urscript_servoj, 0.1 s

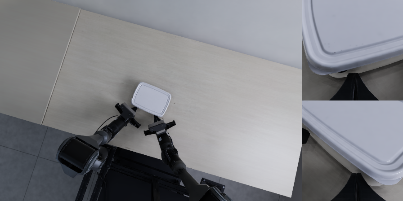R joints 66 122 -53 47 -30 -25, 269 91 28, 63 48 -61, 61 -79 1, 0. L joints -10 105 -10 16 -49 -2, 278 209 25, 68 -32 -66, -41 -91 2, 0. Camera 281 122 880, 8 3 -100, 32 -95 0
servoj([1.1514, 2.1279, -0.9323, 0.8233, -0.5282, -0.4355]) # right
rq_move(255) # right
servoj([-0.1827, 1.8291, -0.1679, 0.2723, -0.8559, -0.0313]) # left
rq_move(255) # left

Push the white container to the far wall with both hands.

servoj([1.0546, 2.1643, -1.0029, 0.7522, -0.5061, -0.4219]) # right
servoj([-0.1570, 1.8812, -0.2994, 0.3127, -0.8106, -0.0572]) # left
